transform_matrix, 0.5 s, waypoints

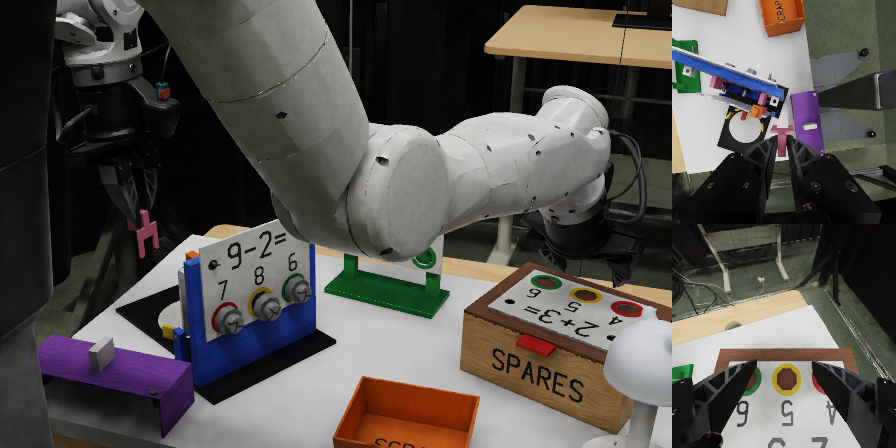R 543 -452 118, 54 -18 -82, -33 -94 -1, 69. L 317 44 223, -2 -13 -99, -99 15 0, 9. Camera -434 -465 611, 86 30 -42, 33 -94 0
right matrix: 0.774 -0.332 0.539 0.543 -0.277 -0.943 -0.184 -0.452 0.569 -0.007 -0.822 0.118; gripper: 0.069
left matrix: -0.152 -0.988 -0.019 0.317 -0.980 0.153 -0.128 0.044 0.129 -0.001 -0.992 0.223; gripper: 0.009

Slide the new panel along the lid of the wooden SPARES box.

right matrix: 0.772 -0.335 0.540 0.563 -0.277 -0.942 -0.188 -0.462 0.572 -0.005 -0.820 0.106; gripper: 0.070
left matrix: -0.049 -0.999 0.008 0.277 -0.993 0.048 -0.106 0.062 0.106 -0.014 -0.994 0.176; gripper: 0.000
